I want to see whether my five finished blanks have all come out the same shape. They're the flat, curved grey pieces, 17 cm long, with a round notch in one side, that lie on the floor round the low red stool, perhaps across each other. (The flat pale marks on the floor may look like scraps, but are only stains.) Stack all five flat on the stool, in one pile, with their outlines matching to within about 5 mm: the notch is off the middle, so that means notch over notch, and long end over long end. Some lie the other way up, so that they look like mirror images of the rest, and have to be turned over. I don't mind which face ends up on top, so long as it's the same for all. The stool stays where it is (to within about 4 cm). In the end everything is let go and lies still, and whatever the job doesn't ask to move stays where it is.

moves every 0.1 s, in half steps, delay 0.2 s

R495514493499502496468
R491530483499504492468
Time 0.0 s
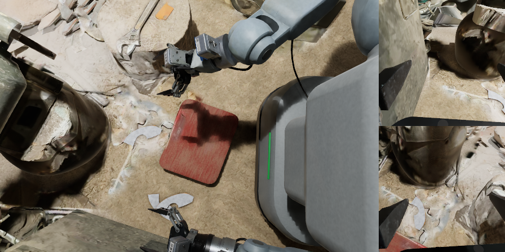C585 R470671298420559490487499599102e600631361 L464669194405527518519501598102e624646162

R475562466495506485477e437550479
R463588456494508477494e413564467
R458600447498502476500
R460602436496498478500
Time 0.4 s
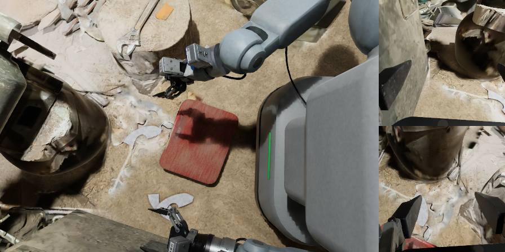C585 R466683293427568492491502600071e592639356 L464669194405527518519501598102e624646162

R466608437498496480500e418540462
R471612440501494482500e414522475
R472614446503492483500
R475616443503490485500
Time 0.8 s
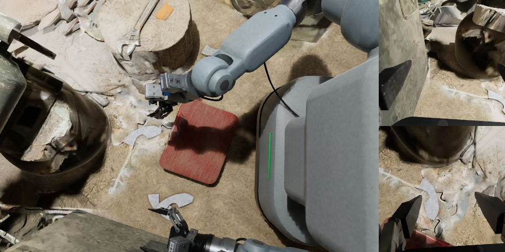C585 R459706278439578489488505599071e574650346 L464669194405527518519501598102e624646162

R478618449506490487500e425512469
R481620451506490487500e418504472
R480616459508488488500
R483614464510486490500
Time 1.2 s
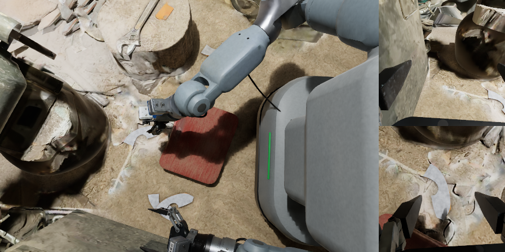C585 R454729267447584486481504598071e560653339 L464669194405527518519501598102e624646162

R491588483509490492500e443494478
R498560498505494495500e453486496
R497528505
R499510506
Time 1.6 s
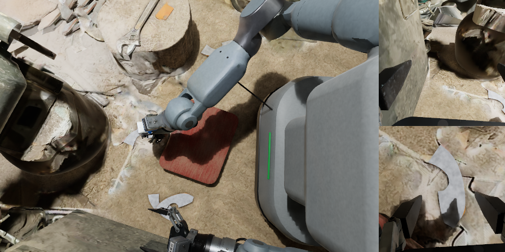C585 R453744263451586486475501597071e552653334 L464669194405527518519501598102e624646162

hold
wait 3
R501530504
R499558506
R503566508
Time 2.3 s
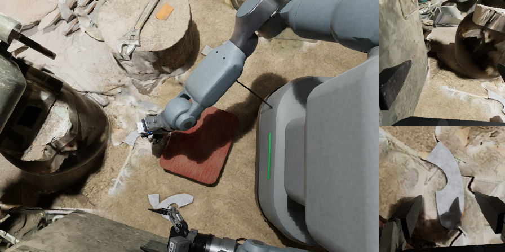C585 R452748264451586486474501597071e549652334 L464669194405527518519501598102e624646162

R503554506e477498488
R501538504e477494494
R499526504
R500514500
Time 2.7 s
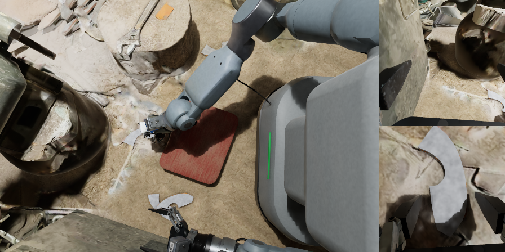C585 R453758265452587487475501597071e547653332 L464669194405527518519501598102e624646162

R499506496
R499500496
R499498496
hold
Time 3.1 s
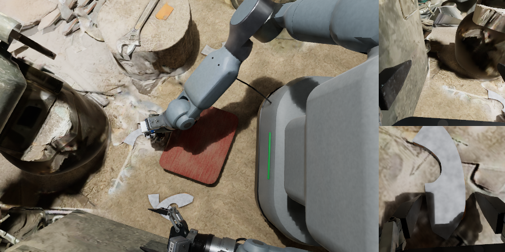C585 R453759265452587487475501597071e546652332 L464669194405527518519501598102e624646162

R499498496
R499500496
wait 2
R500500498500500500460 L502502510504504497460
R500500498500500500460 L504504520507508495460
R500500498500500500460 L506512542516518489460e479498461
R500500498500500500460 L507518562524526485475e467502451
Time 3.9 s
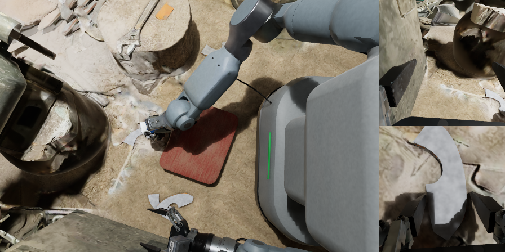C585 R452759265452587487475501597051e545652332 L465670197408529524524495597067e622646159

R500500498500500500460e487492504 L507528572521530484487
R500500500500500500460e483490507 L506536576523528484495
R501480504 L508534578526528485500
R499460508500500498490 L510534577528530485500
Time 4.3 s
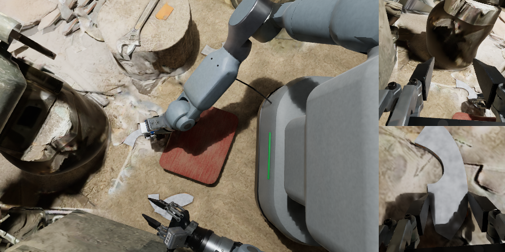C585 R453759264452587486474501597051e545651333 L467674211417533545539477589048e617647154

R507420493468502492490 L512528577528530485500
R513388483441506486490 L512522575530530484500
R530374486433510488490 L516516574530530484500
R551376470429510491490e565448588 L513516571530528486500
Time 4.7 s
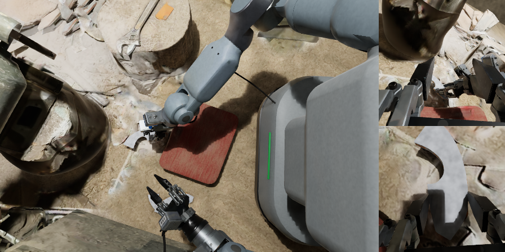C585 R456743262458583464479529593051e550645345 L471679230436527572555451568048e606652151

R565374478428510497490e580446581 L515512572532528486500
R564372496431512500490 L515512570532528486500e433518490
R567374512430516507490 L514506567534526486500e430516493
R572378517429516513490 L515506562532528488500
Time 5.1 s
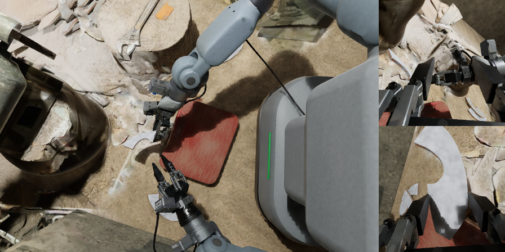C585 R466719258456559433485569571051e563636359 L474680243452514587560434544048e596656151

R577396533432516518490 L514500556534526488500
R575406543437518524490 L509492551536524487500
R577418555446520528490 L509492551536522487500
R576422561451518531490e570510485 L508496553534520488500e432516531
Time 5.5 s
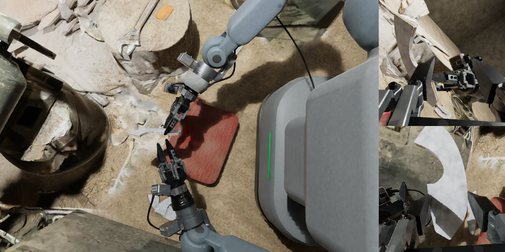C585 R481690264440505420475594525051e581629365 L478677256472490596559420509048e581660154

R559446542466512525490e553518480 L508504545525516491500e445510520
R537470526481510518490 L506510533513510496500
R516484511492506510490 L501504516508504497500
R503498504 L499500506
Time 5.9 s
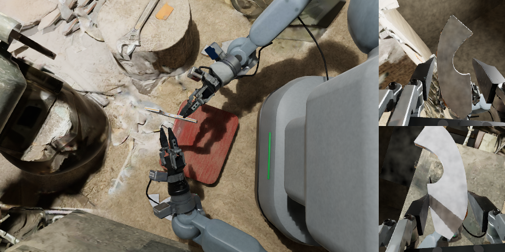C585 R492679271435478427461592507051e590630364 L480677264481476595555417491048e573663158

hold
hold
hold
hold
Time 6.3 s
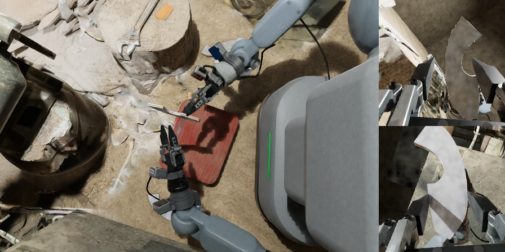C585 R492679271435477428461592507051e591631363 L480677264481476595555417490048e572663160

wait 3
L505498530501500504500
L512498557501500508500
L514496556
L509500537
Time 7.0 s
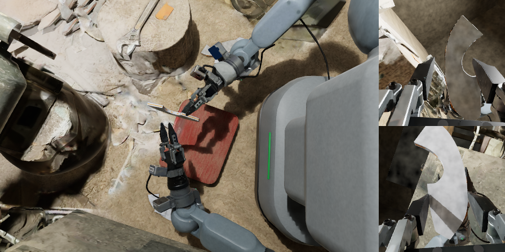C585 R492679271435477428460592507051e591631363 L481676271482474595557419489048e571664162

L503500516
L501500506e494498491
Le494496489
L502504498
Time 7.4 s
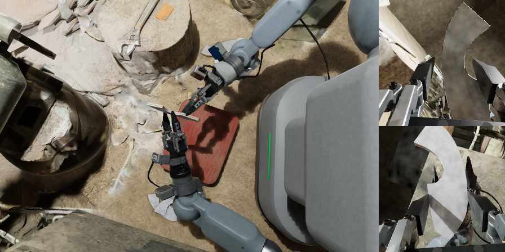C585 R492679271435477428460592507051e591631363 L482676275482473595557419488048e571665165

L500504498
L500504498
L500502498
L499502496
L499502496
L500502498
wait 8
L500502498500498500460
L500502498500498500460
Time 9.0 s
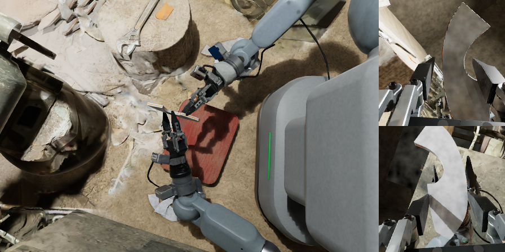C585 R492679271435477428460592507051e591631363 L482676275481474595558419489043e571664164

L502502500500500500463
L500500500500500500473
L500500500500500500473
L500500500502500500473
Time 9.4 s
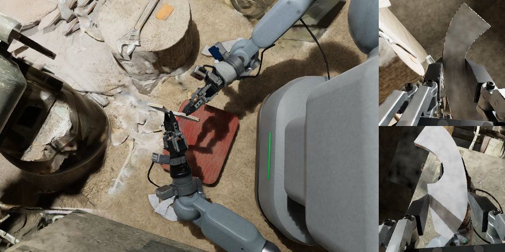C585 R492679271435477428461592507051e591631363 L482676275481474595558419489028e571664164

hold
hold
hold
hold
hold
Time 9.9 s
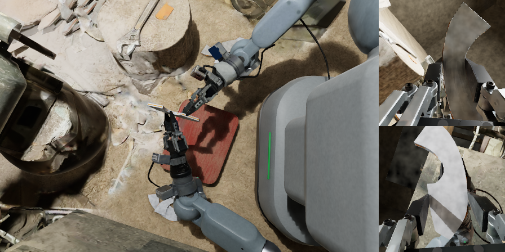C585 R492679271435477428461592507051e591631363 L482677275481474595558419489028e571665164

hold
R500500502498500500520
R501500504498500500520
R505502517500500500517 L496500480
R509506529502498500506 L493498461
R522522563513494492500 L510524443495504517490e482486457
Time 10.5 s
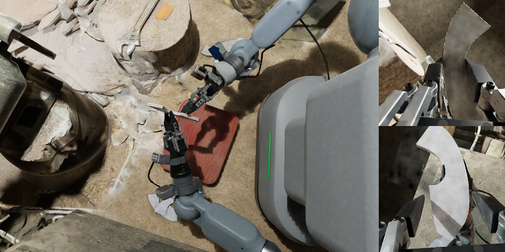C585 R492678272435475428460591505069e591629365 L482676274481473594557419488028e570664163

R532534588521490484500 L534546441490508534490e473482454
R543556590536486477500 L564560503485518550490
R551576576544482472500 L583550562483528562490
R557588565546480471500 L588542583485536564490
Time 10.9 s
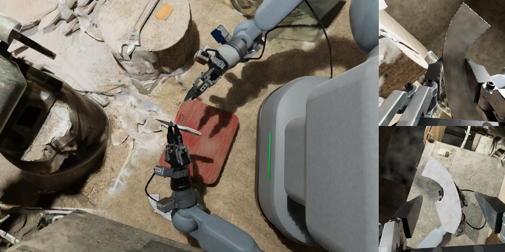C585 R497685288437493422468593517069e590617371 L488684266493477597574434489028e565662158

R558592561546482473500 L582548572485538564490
R559588565546482475500 L575560553483542562490e415484512
R560584570545482478500 L573560544481544560490e410478506
R556580575545484480500 L565570523476546559490
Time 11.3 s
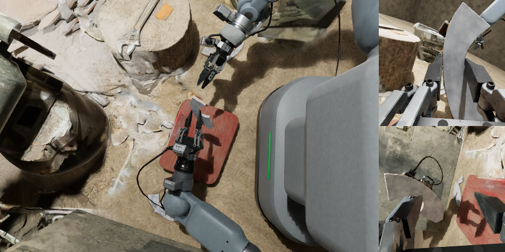C585 R508703301450531419482588544069e587601378 L507695281528493596591472471028e553661162

R555576579545486480500 L558574508478548557490
R554570584547486481500 L536576485478550555490
R554568584548484483500 L518578464477552553490e408456509
R554564586546484483500 L484580434475552551490e399444502
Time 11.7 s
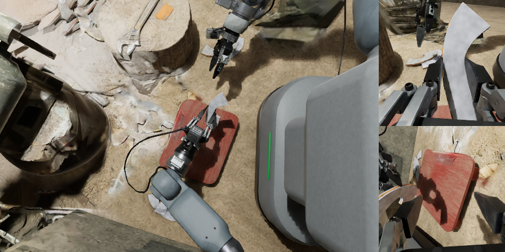C585 R520721320467566433488568572069e584590380 L520713281558530576578505438028e534655165

R553560590546484483500 L465586407471552552490
R549552599546484485500 L453574411471552550490
R543544602547484489500 L458558426470554548490e423444524
R542552594549484489500 L469542453472552546490e425442532
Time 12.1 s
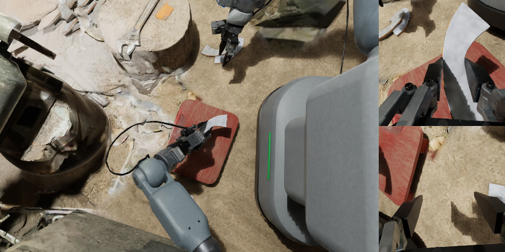C585 R530733339481588456484542590069e582586380 L513730264563566541546512412028e518646168

R541560582549484489500 L478538459469552544490
R524550544533488492500 L496524480477538531490
R513540516522492496500 L505510495487524519490
R501522508512496498500 L501506494494512509490e474474513
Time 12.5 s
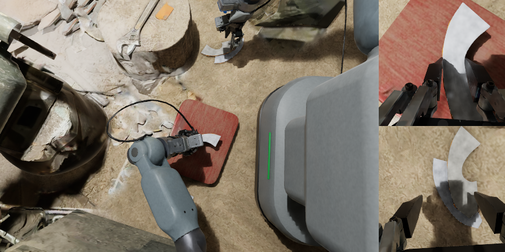C585 R536742353490598481478517596069e583587380 L509737257551585512516504401028e509639173

R502506500 Le477476506
R499500504 L493500497
R501502504
R501502504
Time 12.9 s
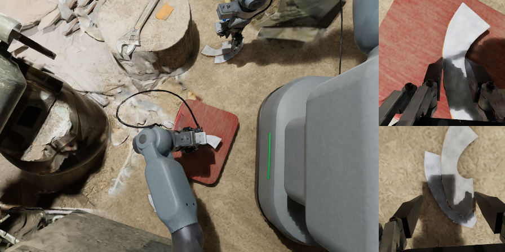C585 R536745353491598485477513596069e584591380 L509738256548587506511501401028e506636176

R503500504
R503500506
R503500506
R501500506
R501500506
R503500506
R503500506
R501500506
R501500506
R503500506
R503500506
R501500506
R501500506
R503500506
R503500506
R501500506
R501500506
R503502506
R503502506
R503500506
R502524520507490503500 L500520500500500498490
R502548534511482504500 L500542500
R507554525509486502500 L501548496497498496490
R503546516506492501500 L503542493e494498523
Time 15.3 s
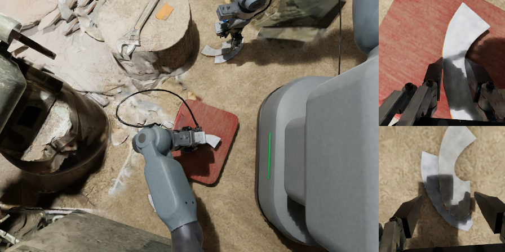C585 R536749356490599488470509595069e584594379 L509741257549587507511502401028e506636178

R502534510 L499530496e489490518
R503526508 L494522491
R503514508 L497512494
R503506506 L499506496
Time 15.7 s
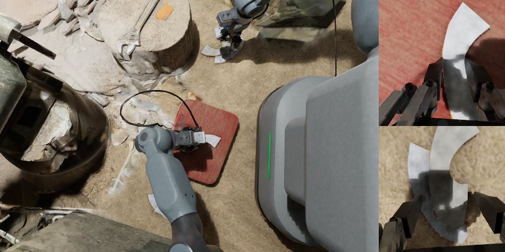C585 R536757357490599489467507594069e585602378 L509747257550586506512501401028e506636182

R503502506 L497506496
R503502506 L497506496
R505502505 L497506496
R505502505 L497506496
R505502505 L497506496
R505502505 L497506496
R505502505 L497506496
R503500504 L497506496
L497506496
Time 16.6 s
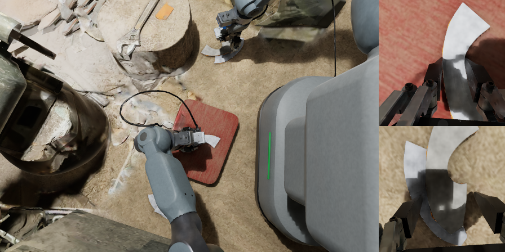C585 R536757358490599490467507594069e585602377 L509747257550586506511501401028e505636182

L497506496
R502500502502500500460 L497504496500500502540
R502500502502500500460 L497504496500500502540
R502500498500500500460 L501488494500498498538
R502500498500500500460 L501472492501496496518
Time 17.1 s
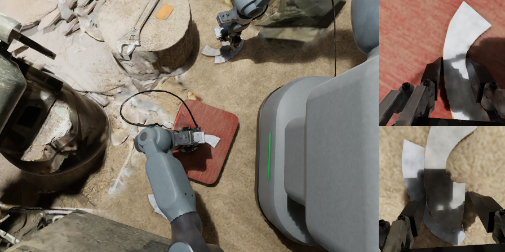C585 R536757358490599490467506594050e585602377 L510747257550586507511501401058e505636181

R502500498500500500460 L498466498513476479505
R502500498500500500460 L499466506524458463500e510502453
L497484507523448457500e522518463
L503494518518446454500
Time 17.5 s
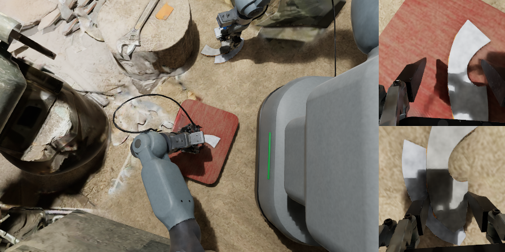C585 R536757358490599491467506594050e585602377 L511739260560576524527508404069e507637178

L514490542518442452500
L514490554514440455500
R508482497 L516480574512438455500
R511464496498498500490 L516474589512436457500
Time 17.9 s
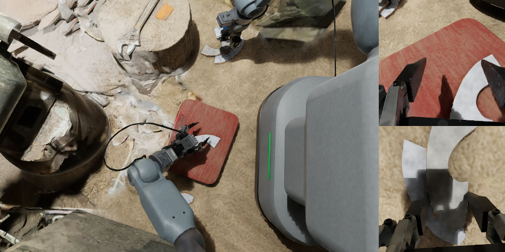C585 R537757358490599491467506594050e585600378 L512734271562546563570503429069e516645172

R504444469487482517490 L512462601513436461500
R497436440477470531490 L510452608512436463500
R486460403483462528490 L491452583513434469500
R464484381489460526490 L477458553515432473500
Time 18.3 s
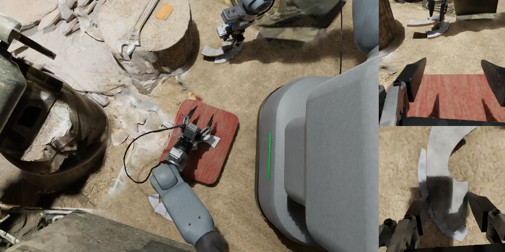C585 R535747351479596480455509589050e585595379 L512728290538528588593486465069e528652167

R438492359491454528490 L455474512516430479500
R433496368496448525490 L446478496518428485500
R430490374500440522490 L430488462523428492500e616530487
R434484382502434522490 L421494437526430495500e612530510
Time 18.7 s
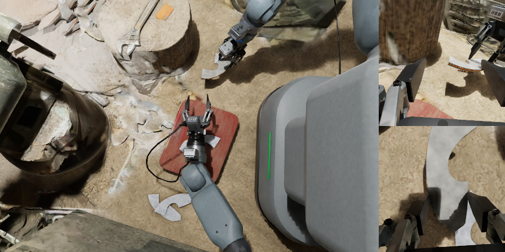C585 R527745326472590467426502567050e585599378 L501721297490514599596474513069e546659161

R438478395503430518490 L415518402522436496500
R446476402504428513490 L422528384520444498500
R447474412504428513490 L433542368511452494500
R452472415504428511490 L449546365504458487500e571502497
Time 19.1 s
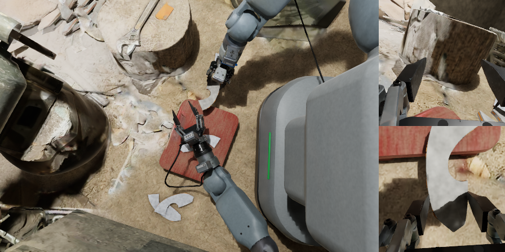C585 R518743304483589457403491521050e581611375 L483720280447496585581467548069e564663161

R460472424507426507490 L462542359494462481500e584492472
R461472430507426505490 L469542353489464474500
R462474436505426505490 L492534357485470474500
R467476441507426505490 L511534362483474475500e574464436
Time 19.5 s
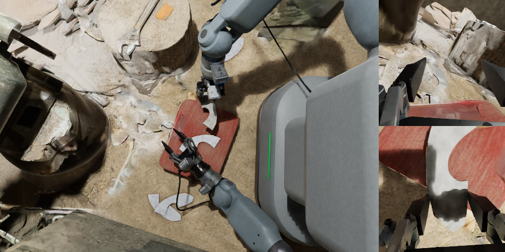C585 R512737286506590458410487459050e567623368 L474730249424510565556458572069e579661155

R472480446507428503490 L530536366479476471500e578456439
R474482448505426503490 L534536362476474468500
R475492462505426505490 L534528364469472463500
R474498470503426506490 L533524372464470460500
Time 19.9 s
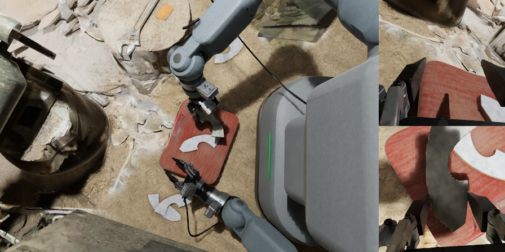C585 R510734276524592468439489421050e552631360 L478738223419534548534461585069e589654144

R472506481504428509490 L528516397461468456500
R467510486503428514490 L522516411459466455500
R471512475508432519490e418482454 L510510443460468459500e501534549
R473514462511438524490e418478452 L501514463460468461500e485560586
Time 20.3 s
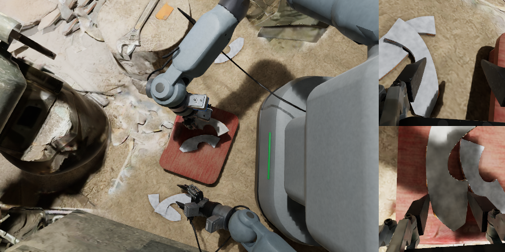C585 R505734271530594485490488401050e536634349 L485746198430570512501484599069e595649139

R482506467510452521490 L492506487475476472500
R491502473508472513490 L488504492485486484500
R494500489505488507490e473486485 L494506491491492494500
R495498493e479484496 L500504498
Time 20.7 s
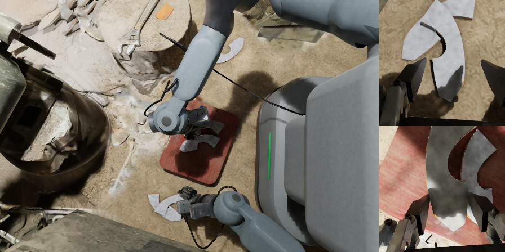C585 R502737264519598501525496403050e525632341 L485749193448584485483507598069e593657150

R492498503 L501502496
R496500501 L501502496
L501502496
L501502496
